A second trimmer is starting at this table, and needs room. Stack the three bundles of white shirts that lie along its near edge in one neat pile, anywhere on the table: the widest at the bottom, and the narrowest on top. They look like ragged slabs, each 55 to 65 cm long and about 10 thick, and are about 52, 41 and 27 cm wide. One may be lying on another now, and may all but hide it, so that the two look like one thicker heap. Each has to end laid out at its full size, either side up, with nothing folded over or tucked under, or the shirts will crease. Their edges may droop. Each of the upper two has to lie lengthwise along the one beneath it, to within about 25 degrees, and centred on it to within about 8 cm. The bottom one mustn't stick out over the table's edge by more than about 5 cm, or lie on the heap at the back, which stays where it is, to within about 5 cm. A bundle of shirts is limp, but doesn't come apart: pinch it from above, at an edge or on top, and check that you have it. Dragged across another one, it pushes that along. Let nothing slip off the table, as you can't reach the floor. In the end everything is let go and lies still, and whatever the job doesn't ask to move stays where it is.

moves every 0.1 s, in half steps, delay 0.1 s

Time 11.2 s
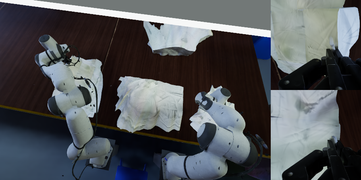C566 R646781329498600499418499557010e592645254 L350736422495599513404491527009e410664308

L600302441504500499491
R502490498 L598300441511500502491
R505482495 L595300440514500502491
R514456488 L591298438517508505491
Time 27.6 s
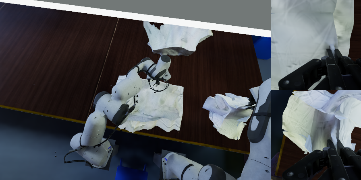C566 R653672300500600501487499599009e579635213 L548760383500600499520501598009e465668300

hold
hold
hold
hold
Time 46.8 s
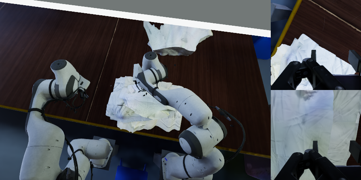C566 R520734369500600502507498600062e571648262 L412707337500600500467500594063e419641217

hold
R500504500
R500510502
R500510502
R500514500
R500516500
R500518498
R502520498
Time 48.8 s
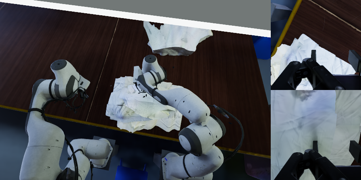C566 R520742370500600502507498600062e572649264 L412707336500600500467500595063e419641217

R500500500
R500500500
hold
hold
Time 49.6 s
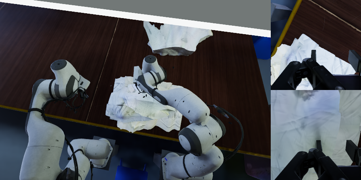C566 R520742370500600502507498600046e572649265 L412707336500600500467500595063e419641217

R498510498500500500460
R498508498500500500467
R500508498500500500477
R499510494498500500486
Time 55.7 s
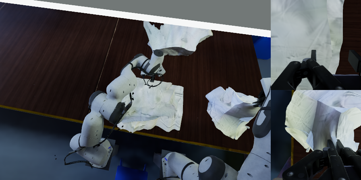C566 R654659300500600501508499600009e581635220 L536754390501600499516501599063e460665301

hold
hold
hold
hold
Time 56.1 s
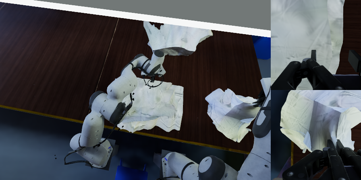C566 R654659300500600501508499600009e581635220 L536755390500600499516501599063e460665300

hold
hold
hold
hold
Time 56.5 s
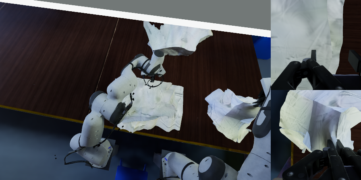C566 R654659300500600501508499600009e581635220 L536755390500600499516501599063e460665301

hold
hold
hold
hold
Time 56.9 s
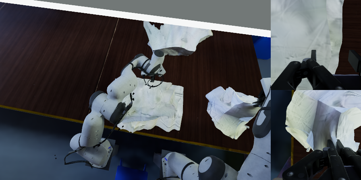C566 R654659300500600501508499600009e581635220 L536755390500600499516501599063e461665301

hold
hold
hold
hold
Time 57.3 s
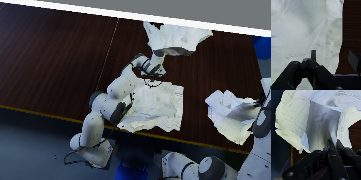C566 R654659300500600501508499600009e580635220 L536755390500600499516501599063e461665301

hold
hold
hold
hold
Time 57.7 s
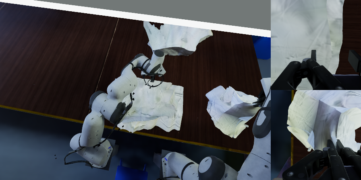C566 R654659300500600501508499600009e580635220 L536755390499600499516501599063e461665301

hold
hold
hold
hold
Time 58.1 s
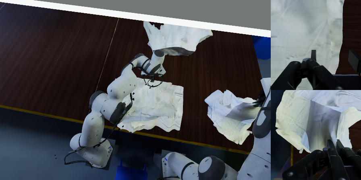C566 R654659300500600501508499600009e580635220 L536755390499600499516501599063e461665301

hold
hold
hold
hold
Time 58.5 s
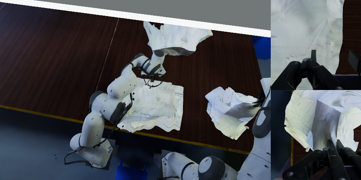C566 R653659300500600501508499600009e580635220 L536755390499600499516501599063e461665301

hold
hold
hold
hold
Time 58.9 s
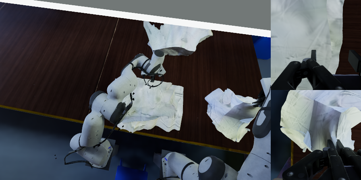C566 R653659300500600501508499600009e580635220 L536755390499600499516501599063e461665301

hold
hold
hold
hold
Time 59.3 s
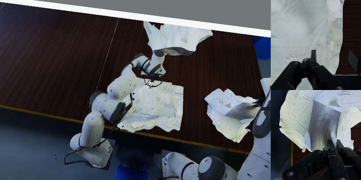C566 R653659300500600501508499600009e580635220 L536755390499600499516501599063e461665301

hold
hold
hold
hold
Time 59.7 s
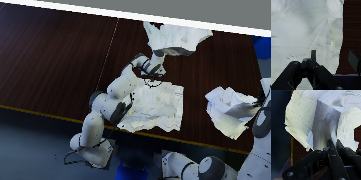C566 R653659300500600501508499600009e580635220 L536755390499600499516501599063e461665301

hold
hold
hold
hold
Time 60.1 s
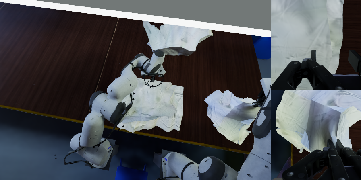C566 R653659300500600501508499600009e580635220 L536755390499600499516501599063e461665301

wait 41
L501506504
L501510506
L501512508
L502516510
L504520513
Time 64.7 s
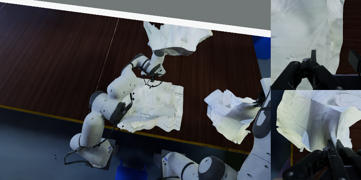C566 R654659300500600502508498600009e580635220 L536755390500600499516501599063e461665301

L504518513
L506520513
L509520515
L509520515
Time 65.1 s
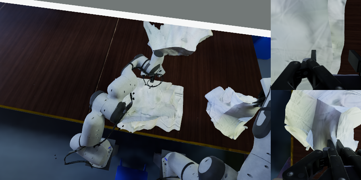C566 R654659300500600502508498600009e580635220 L535757390499600498516503599063e461666302

L509522515
L509524517
L509524517
L509524515
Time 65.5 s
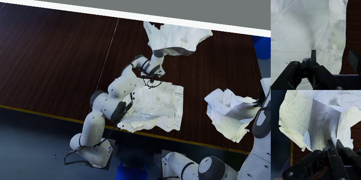C566 R654659300500600502508498600009e580635220 L536760390499600497516503599063e461667302

L509524515
L507524515
L506524513
L506526513
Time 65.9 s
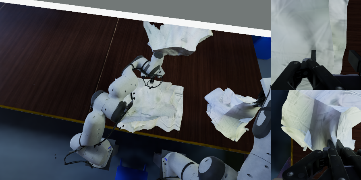C566 R654659300500600502508498600009e580635220 L536762390499600497516503599063e461668303

L504524513506500499500
L500500500500500500500
hold
hold
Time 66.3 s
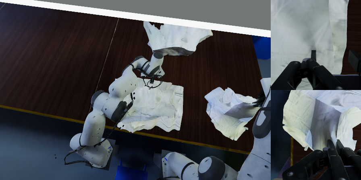C566 R653659300500600502508498600009e580635220 L536763390499600497516503599063e461668303

hold
L500506500500500500460
L500510500500500500460
L500510500500500500460
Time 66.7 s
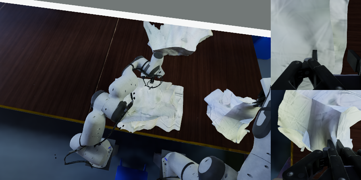C566 R653659300500600502508498600009e580635220 L536763390499600497516503599054e461668303

L498510502500500500460
L498512502500500500461
L496512503500500500471
L497512505502500500480
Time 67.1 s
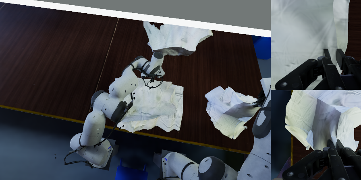C566 R653659300500600502508498600009e580635220 L536763389499600496516504599010e461668303

L499512506502500500490
L499510506502500500491
L499510506502500500491
L499510506
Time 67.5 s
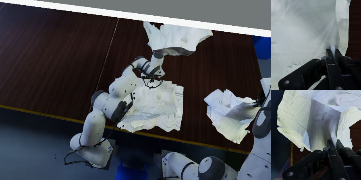C566 R653659300500600502508499600009e580635220 L536763389499600496516504599009e461668303

L499510506
L499510506
L494500503
L492492501
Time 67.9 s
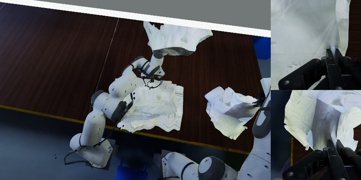C566 R653659300500600502508499600009e580635220 L536763389499600496516504599009e461668303

L483464493
L473438484
L459396470
L450360456
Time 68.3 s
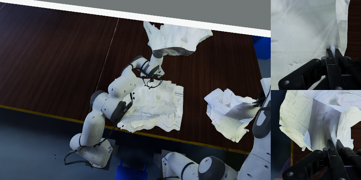C566 R653659300500600502508499600009e580635220 L534759390500600497515503599009e459665301

L434330432
L421314416500502502491
L410314397
L400320387502502502491
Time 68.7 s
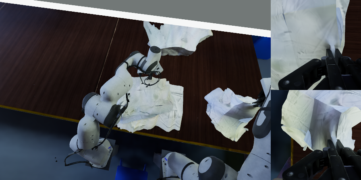C566 R653660300500600501508499600009e580635220 L527736383501600497515503599009e452654291

L392332376
L385340367
L382346361505500503491
L381350360
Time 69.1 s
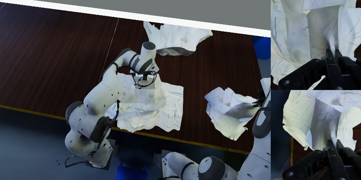C566 R653660300500600501508499600009e580635220 L515717371501600498516502599009e443642276

L383352359504502501491
L385352359502504502491
L388352360502508502491
L390350362500512502491
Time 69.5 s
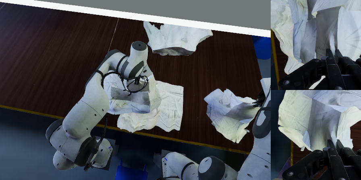C566 R653660300500600501508499600009e580635220 L500697353500600498517502599009e433636256

L393348370496516503491
L396344375494518503491
L400336389489518506491
L406326400485520507491
